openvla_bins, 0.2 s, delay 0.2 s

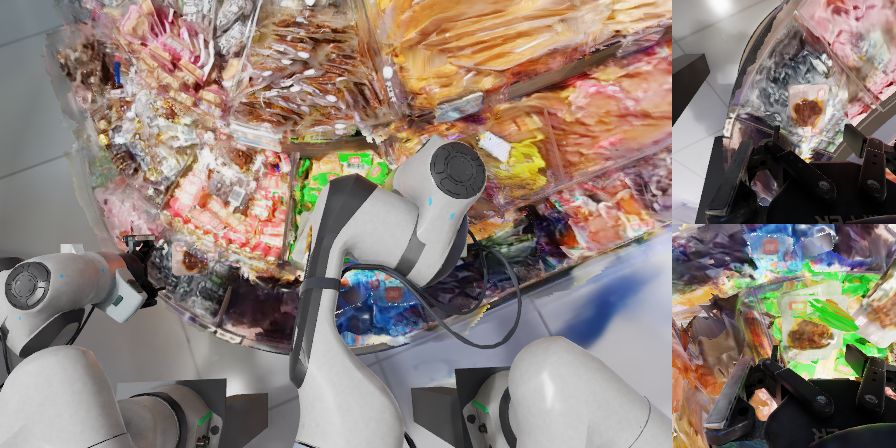R 87 -29 909, -15 9 98, -98 9 -16, 81. L -366 93 1055, 22 1 98, -4 -100 2, 78. Camera 1852, 0 -28 -96

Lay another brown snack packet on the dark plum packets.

127 129 132 128 128 128 235 128 128 128 128 128 128 227
